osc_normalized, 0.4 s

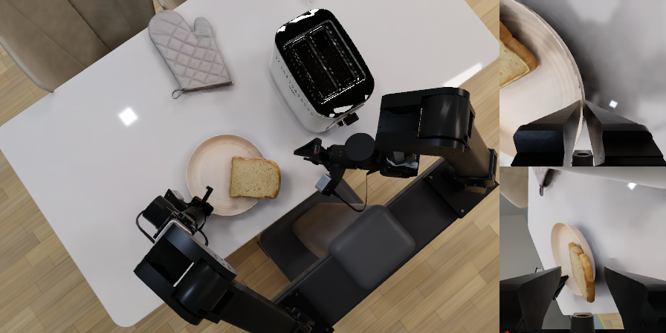R 257 -30 117, 60 54 -60, -48 -36 -80, 54. L 322 258 29, 8 -33 -94, -28 90 -34, 5. Camera 262 149 977, 7 -6 -100, -65 -76 0

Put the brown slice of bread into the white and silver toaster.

[0.000, 0.000, 0.000, 0.000, 0.000, 0.000, -0.27, 0.192, -0.254, -0.004, -0.005, 0.000, -0.202, 1.00]
